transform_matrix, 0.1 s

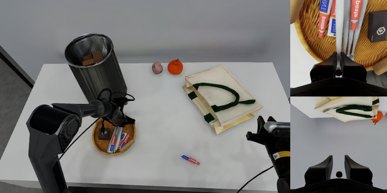R 276 -318 271, 95 -6 -31, 6 100 1, 24. L 351 201 49, 19 -2 -98, 12 99 0, 6. Camera -9 7 851, 54 10 -84, 7 -99 -8
right matrix: -0.304 0.063 0.951 0.276 0.033 0.998 -0.056 -0.318 -0.952 0.015 -0.306 0.271; gripper: 0.024
left matrix: -0.975 0.121 0.187 0.351 0.119 0.993 -0.022 0.201 -0.189 0.001 -0.982 0.049; gripper: 0.006

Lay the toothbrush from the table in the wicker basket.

right matrix: -0.304 0.062 0.951 0.276 0.032 0.998 -0.055 -0.318 -0.952 0.014 -0.305 0.271
left matrix: -0.976 0.113 0.185 0.348 0.111 0.994 -0.017 0.205 -0.186 0.004 -0.983 0.045; gripper: 0.002
